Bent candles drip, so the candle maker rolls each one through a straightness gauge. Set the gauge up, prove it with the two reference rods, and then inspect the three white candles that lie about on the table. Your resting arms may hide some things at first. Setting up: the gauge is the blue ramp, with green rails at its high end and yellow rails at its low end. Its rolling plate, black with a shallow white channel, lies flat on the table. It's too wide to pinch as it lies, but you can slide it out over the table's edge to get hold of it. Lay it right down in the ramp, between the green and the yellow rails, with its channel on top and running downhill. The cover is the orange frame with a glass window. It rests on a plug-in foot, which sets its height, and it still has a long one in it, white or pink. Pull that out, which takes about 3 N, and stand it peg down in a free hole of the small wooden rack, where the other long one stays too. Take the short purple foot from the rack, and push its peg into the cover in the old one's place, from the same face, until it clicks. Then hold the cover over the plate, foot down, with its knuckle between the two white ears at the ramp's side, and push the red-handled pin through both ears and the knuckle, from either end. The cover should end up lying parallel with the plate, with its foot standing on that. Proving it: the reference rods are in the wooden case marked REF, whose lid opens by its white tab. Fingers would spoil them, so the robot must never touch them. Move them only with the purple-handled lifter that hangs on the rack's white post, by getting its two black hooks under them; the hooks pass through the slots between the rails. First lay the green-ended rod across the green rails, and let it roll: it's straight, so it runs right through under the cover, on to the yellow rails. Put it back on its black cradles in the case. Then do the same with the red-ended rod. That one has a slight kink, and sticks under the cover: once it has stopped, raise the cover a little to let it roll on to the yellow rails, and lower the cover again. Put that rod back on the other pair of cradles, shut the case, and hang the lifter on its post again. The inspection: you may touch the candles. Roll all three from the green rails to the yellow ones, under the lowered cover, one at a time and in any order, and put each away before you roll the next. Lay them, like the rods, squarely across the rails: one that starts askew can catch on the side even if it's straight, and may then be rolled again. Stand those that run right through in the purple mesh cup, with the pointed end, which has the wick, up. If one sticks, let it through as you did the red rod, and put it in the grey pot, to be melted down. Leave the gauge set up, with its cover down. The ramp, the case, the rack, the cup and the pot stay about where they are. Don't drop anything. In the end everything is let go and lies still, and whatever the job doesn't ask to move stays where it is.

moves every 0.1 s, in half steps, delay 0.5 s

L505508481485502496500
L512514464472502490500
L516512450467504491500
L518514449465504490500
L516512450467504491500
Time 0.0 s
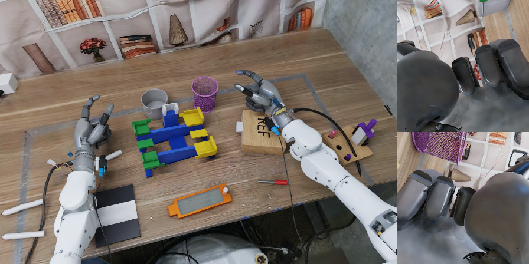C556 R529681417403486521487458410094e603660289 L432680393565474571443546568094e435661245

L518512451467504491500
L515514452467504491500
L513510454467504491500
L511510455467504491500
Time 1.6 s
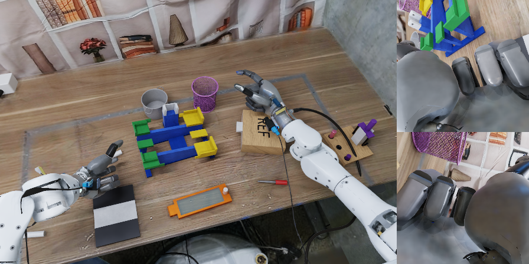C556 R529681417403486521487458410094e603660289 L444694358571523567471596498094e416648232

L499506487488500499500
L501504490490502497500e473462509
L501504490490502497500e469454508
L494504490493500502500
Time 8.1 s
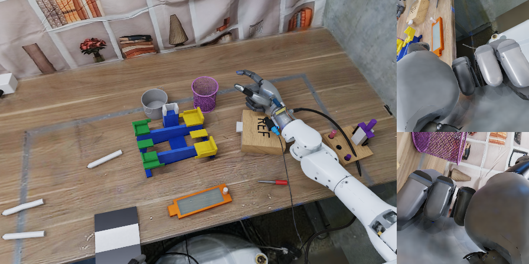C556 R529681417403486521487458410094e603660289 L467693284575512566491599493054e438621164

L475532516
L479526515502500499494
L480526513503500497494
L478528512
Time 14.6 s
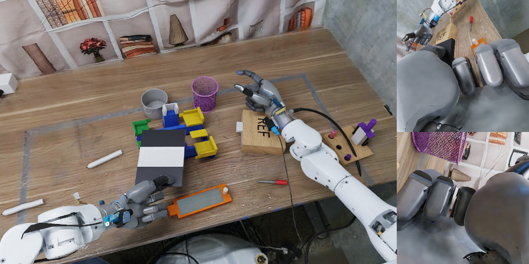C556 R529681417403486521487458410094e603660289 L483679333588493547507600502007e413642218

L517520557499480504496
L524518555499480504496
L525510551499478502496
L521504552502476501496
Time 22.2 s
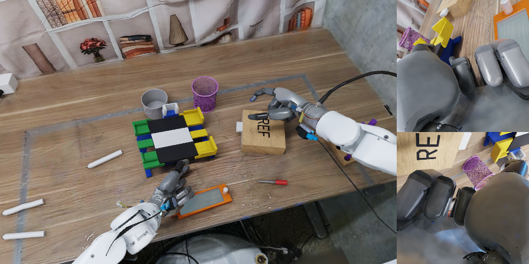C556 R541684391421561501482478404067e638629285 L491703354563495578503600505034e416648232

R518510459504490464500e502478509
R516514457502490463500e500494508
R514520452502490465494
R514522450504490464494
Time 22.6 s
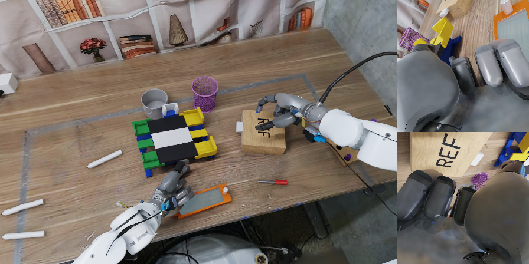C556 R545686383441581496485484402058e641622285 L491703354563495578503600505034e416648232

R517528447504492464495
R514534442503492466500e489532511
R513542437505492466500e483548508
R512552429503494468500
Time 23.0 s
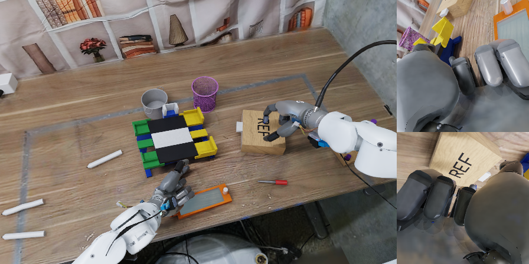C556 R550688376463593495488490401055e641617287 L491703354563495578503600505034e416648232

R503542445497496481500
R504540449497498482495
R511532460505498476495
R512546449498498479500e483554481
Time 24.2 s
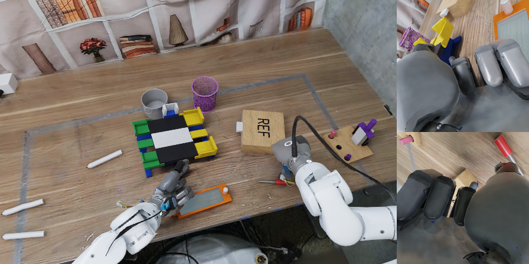C556 R559703353521598507497508400040e634635288 L491703354563495578503600505034e416648232

R506512487500498492500
R504514487e497518472
R504508493e497516474
R505504497
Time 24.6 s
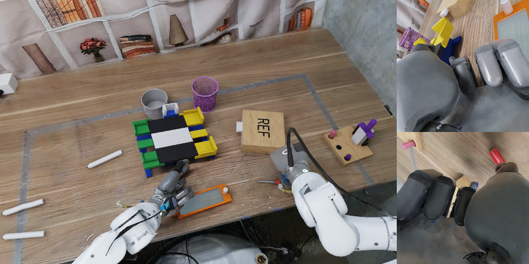C556 R560705350526596509498510400040e633639284 L491703354563495578503600505034e416648232

hold
hold
hold
hold
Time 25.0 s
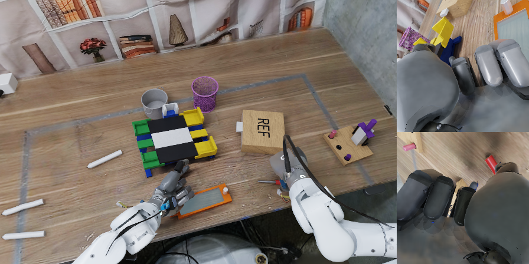C556 R561708348531595509500510400040e632642281 L491703354563495578503600505034e416648232

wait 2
R500514500501504498494
R500524500501508498494
R502530494498508499500
R501524496499506502500e484528467
R502520499e489524464
R507520496
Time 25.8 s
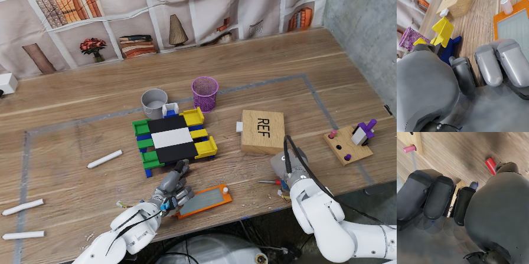C556 R561708348531595509499510400038e631643279 L491703354563495578503600505034e416648232

R507516498
R504514499
R502514501500502500500e491512481
R502510499498502499468e493512481
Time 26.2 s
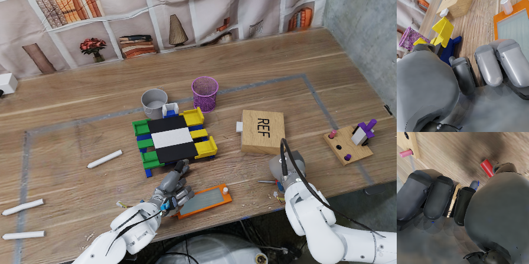C556 R561713348531595508495510401034e628648276 L491703354563495578503600505034e416648232

R502504499500502500468
R502498501500500500491
R501500498500500500491
R500498500500500500491
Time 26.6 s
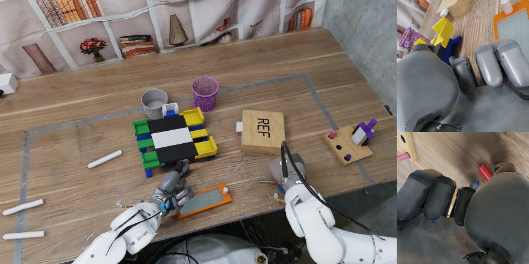C556 R562716348531595508494510401034e628649273 L491703354563495578503600505034e416648232

hold
hold
hold
hold
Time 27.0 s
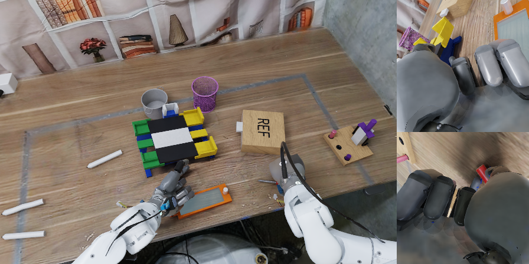C556 R562717348531595507494510401011e627651270 L491703354563495578503600505034e416648232

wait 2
R496460501500498500491 L481462480505496497500
R490420499500496500491 L459424460510492494500
R470420504504486501491 L457426455510494494500
R456446500504476501491e509490498 L466444457505496495500
R454462495502474501491e508494494 L470450460505496495500
R471476494500484500491 L481466472
R470478496500484500491 L481468472502498499500
R460474495500480500491 L473454470505496497500e481444470
R453464497504476501491 L470446467505494497500e480428469
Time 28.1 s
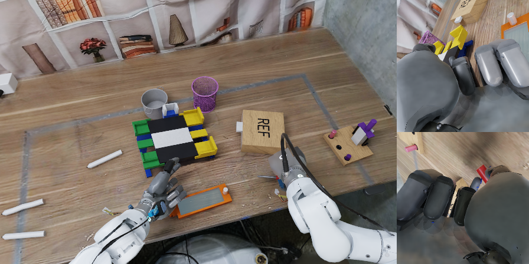C556 R558705347531595509501509400011e629647273 L484689349559487580506599511034e409639224

R467476499502482501491 L481470472
R468478497502482501491 L483470470503498497500
R460474495502478501491e502496507 L474456468505496495500
R454470495502476501491e501496511 L472450461504498499500
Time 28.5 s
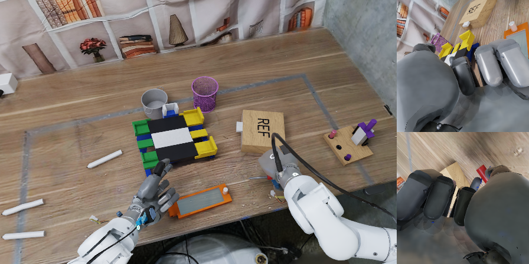C556 R551700345530595513515509401011e631646274 L479680343556483581508598515034e404628219

R469478500502484501491 L481470464e526504414
R468480502502484501491 L470462458503496497500e542530381
R459480497500478500491 L453454460505490495500
R453474497502476501491 L455452462504490495500
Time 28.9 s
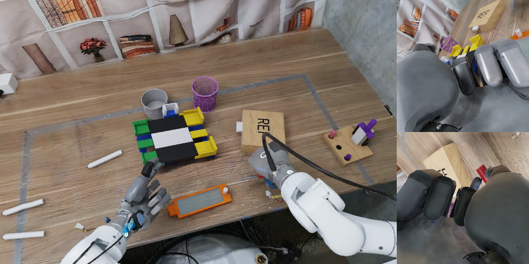C556 R543695344527595517529509405011e632644277 L474670339553478582511598519034e401616215

R468478503504484501491 L474468474503494497500
R468484502501484502491 L475464476506496500500e533506441
R460486495500478500491 L475452470508498500500e542502433
R454480500504474501491 L467438470510494501500
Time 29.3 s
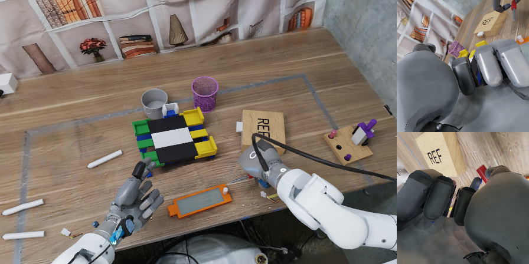C556 R536692343525595520542508410011e632643280 L470660333553474581512596524034e405615201

R466484501504484501491 L477460479508496502500
R470490502502484499491 L483460479509498505500
R458494494500478500491 L481448472512500508500
R454492500502476501491 L478438469516500511500
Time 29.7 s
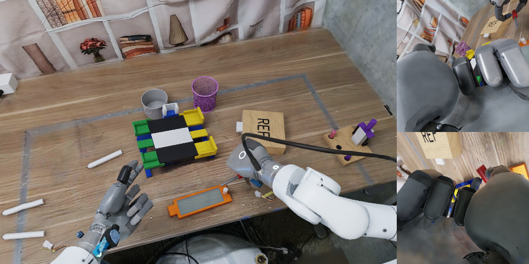C556 R528689342521595523555508417011e631641284 L465652328550470581512595528034e412616186

R470494502502484501491 L483462479510498507500
R460498501502478501491 L492464483513502514500
R440502493500468500491 L502452480520506524500
R456498500500478500491 L497466487514504516500
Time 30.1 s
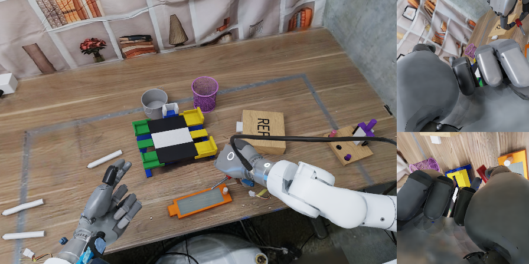C556 R520686340517595527566509426011e630641288 L461641323550465579509593535034e419614176

R455500504502478501491 L506480493512504516500
R438508497502468501491 L514480496518508526500
R457506498500478500491 L511484497512506516500
R458508501500478500491 L512488501512506518500
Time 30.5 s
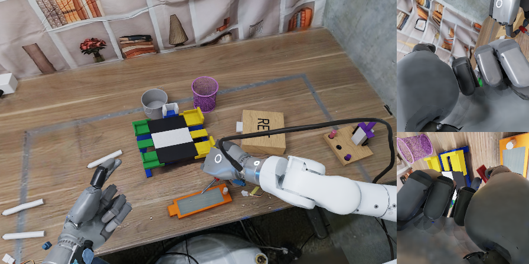C556 R513686339513595529576510436011e628641291 L459633319554462575503590543034e424612170

R441516496500470500491 L522488504515508527500
R454514500500478500491 L518492503512506518500
R454518500502478501491 L522492504512508516500
R443526494500470500491 L526494505516508523500
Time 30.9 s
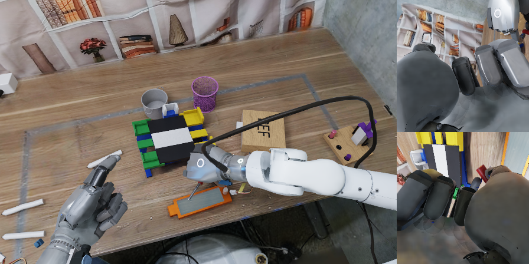C556 R501687338506595532588510454011e622642298 L461627317564463567490583555034e427612167

R455520496500476500491 L519496505512506518500
R456522502501478498491 L517496505510508517500
R445534495501472498491 L521494506514508525500
R453528497500476500491 L517496505511506520500
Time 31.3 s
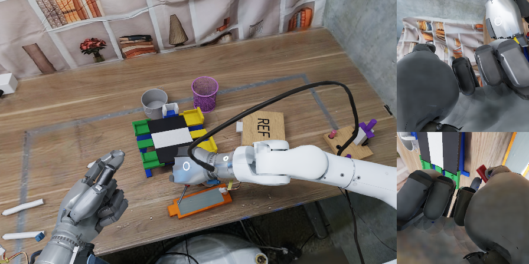C556 R492689337500595532595510471011e615644304 L464625318572468561480576562034e426613169

R455532498500476500491 L520496503512508518500
R447538497500472500491 L521494506514508525500
R454534495501476498491 L519496505511506520500
R455536498501476498491 L519494505511508520500
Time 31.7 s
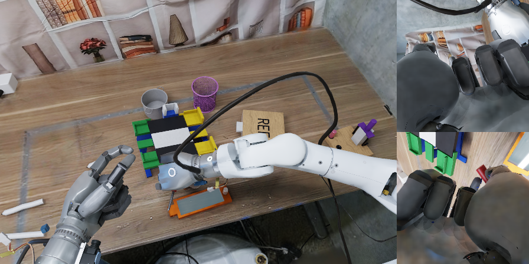C556 R482694335494595532599510490011e607645310 L468624319580475554473565570035e424615171

R445540495500472500491 L523496507514508525500
R455536496499476498491 L519496505513508520500
R465540498499482498491 L521496506512508522500
R465550500501482498491 L525494507517510530500
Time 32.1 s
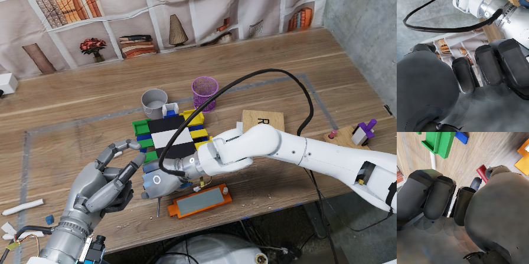C556 R471700333487595530599511509011e595645316 L473623320586484548467554577035e421616174

R480552497501490498491 L527494508518512532500
R496546499 L524496509518512532500
R502528501498500499517 L520500510516510533500
R501512496498500499517 L516502511515510535500
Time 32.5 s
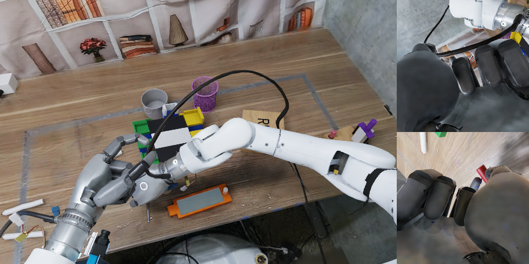C556 R462707332482594527596511526011e583643321 L477622321590494543463541584035e418616178

R499504498500500500512 L509506513515510535500
L503510513513510535500
R501486498 L496514513513508537500
R501470498 L491516516512508539500
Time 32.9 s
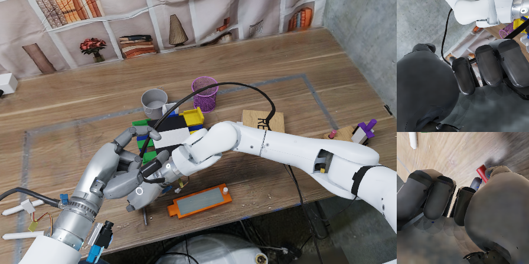C556 R458715332481594527594510532011e577642322 L481621322593508536463524590035e414615183

R498476501 L485522517510508538500
R497490503 L481524517510506538500
L474528520508504538500
L470530519506504537500
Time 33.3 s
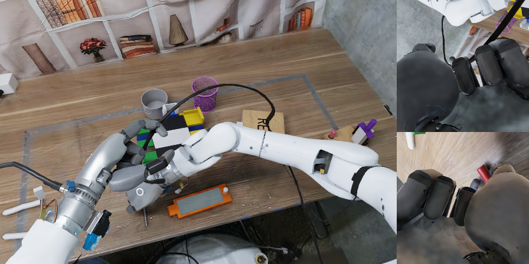C556 R459716332481595526594510532024e576643321 L484623324590531532466502594035e409613190

L461536520506504539500
L457538521506504539500e493502517
L452542522504502538500e496506515
L450542523504502537500
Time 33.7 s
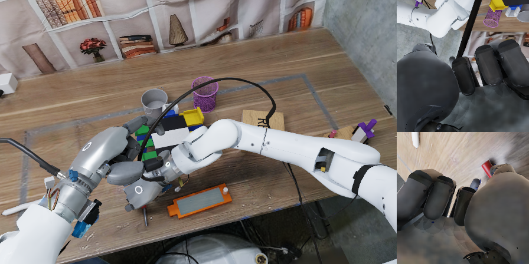C556 R458712332481595527594510532024e577642322 L481627327579553531473486595035e407610194

L448544523504500537500
L447548520502500536500
L468534512500500523500
L466534511500500523500
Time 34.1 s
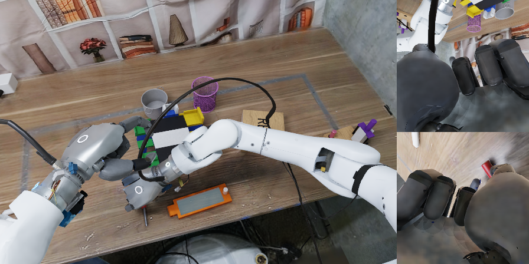C556 R458712332481595527594510532024e577642322 L473635331562572531481475595035e405608198

L454544516502500532500e496508513
L463534513500500523500e499514510
L465528515500500523500
L453536520502500532500
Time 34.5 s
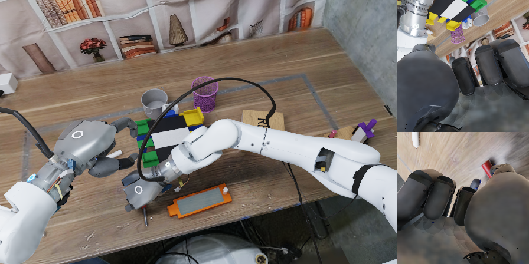C556 R458712332481595527594510532024e577642322 L463643336543584534489468594035e404607201

L465532513500500523500
L466538509500500523500e499508512
L454548514502500532500e498510516
L465532513500500521500
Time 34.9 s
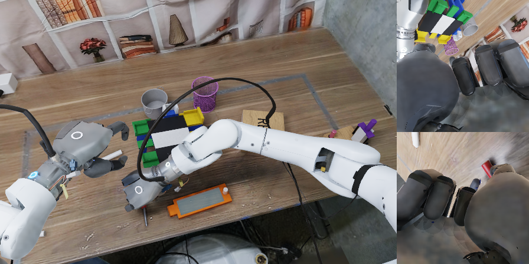C556 R458712332481595527594510532024e577642322 L456650338526590534495466594035e403608203

L465530513500500523500
L451540518503500534500
L466538511500500523500e498506514
L471540506498500520500e498512514
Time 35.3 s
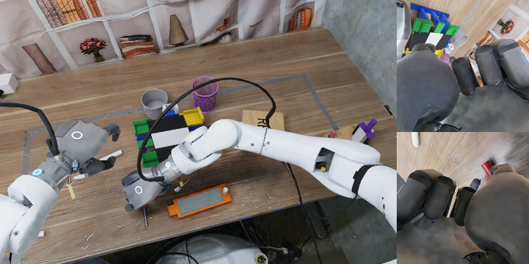C556 R458712332481595527594510532024e577642322 L448656342508593536503464593035e402607206

L463530514502500523500
L463530514502498523500
L479520507500500515500
L487520503499500510500e498514506
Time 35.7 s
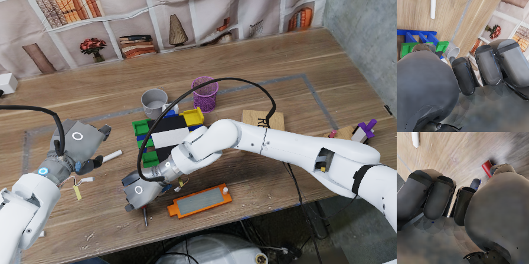C556 R458712332481595527594510532024e577642322 L439663345490592538510463592035e401606210

L482520505499500512500e498518506
L483516508501500511500
L483508510502500509500
L484512504500500508500
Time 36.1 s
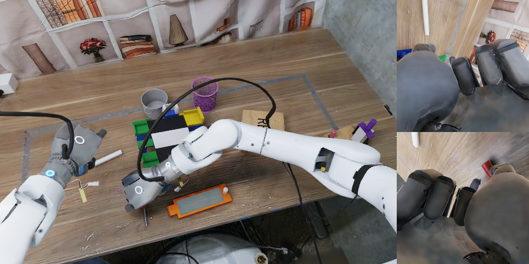C556 R458712332481595527594510532024e577642322 L433668347476589539515464592035e401606213

L486512504500500508500e502522501
L486512504500500508500e503532497
L488508507500498506500
L490502507
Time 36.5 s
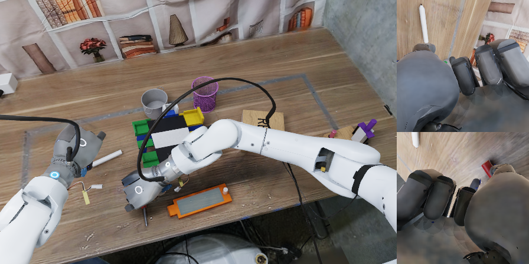C556 R458712332481595527594510532024e577642322 L430671348469587539518465592035e400608215

L496504501e504522495
L496502501e505524491
hold
L496500501
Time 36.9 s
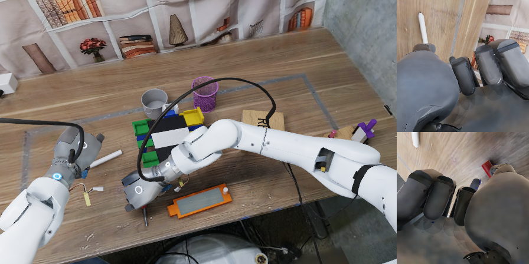C556 R458712332481595527594510532024e577642322 L428674349464585539520466592035e400610215

L497504497
L497504497
L497506497
L499506498
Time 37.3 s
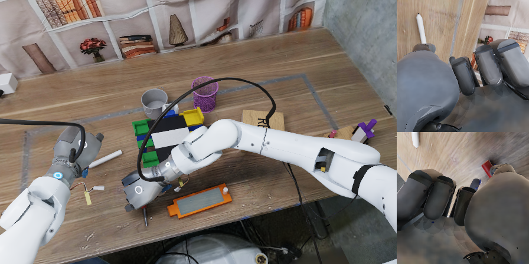C556 R458712332481595527594510532024e577642322 L427674350463584539520466592035e401613215

L499506498
L498504499
L496502499
L496502499
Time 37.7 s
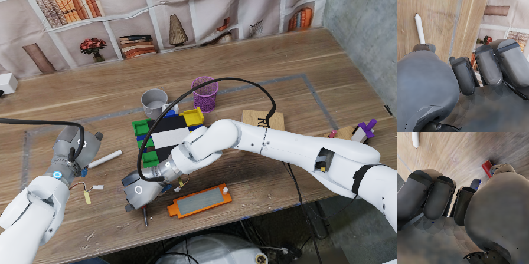C556 R458712332481595527594510532024e577642322 L427674350463584539520466592035e401613215

L497504497
L497506497
L499506498
R513474506499504502507 L511520489495514503500
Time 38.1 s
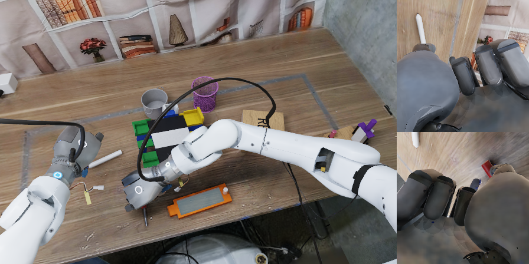C556 R458712332481595527594510532024e577642322 L427674350463584539520466592035e401613215

R525446513499508504507 L526534482490528506500
R520454516501508504500 L516532482491520504500e505520489
R533470522501512504500 L513528485491518504500e507532490
R553478525498518508500 L518526488493520502500
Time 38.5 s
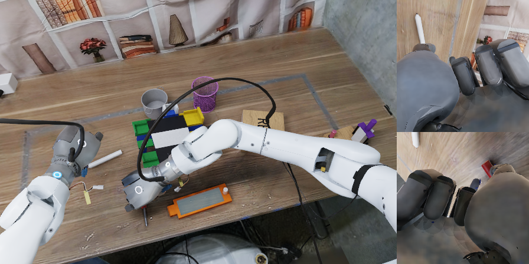C556 R458712332481595527594510532024e578642322 L427674350463584539520466592035e401613215

R559480533498520508500 L517522490493522502500
R561480528500520506500 L519528485491522504500
R561478528503520505500 L519530485491524504500e502524509
R559480525503518503500 L519530485491524504500e506540508
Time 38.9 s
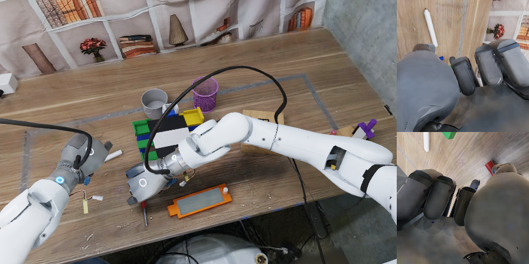C556 R462705334480594527595512528030e582641322 L431678347466585540534471590035e401613214

R560480523504516501500 L521522493493520502500
R564478522504516501500 L520520495493522502500
R561480521504514501500 L519524491493524504500e505532520
R563480520507514498500 L517524490493524504500e509546521
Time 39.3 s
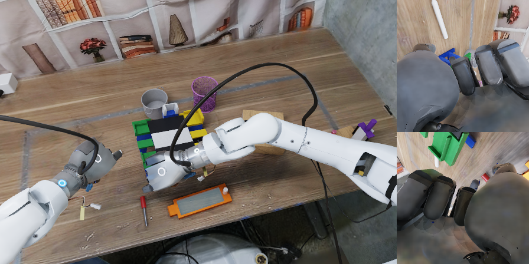C556 R474700339480593529598517514030e598642318 L437684344472587540551478583035e400613216

R565478520507514496500 L527522493494522500500
R562478517507512498500 L522520496493520502500
R534488512504506499500 L528528489491528504500
R510498503 L533534486489534503500e511540549
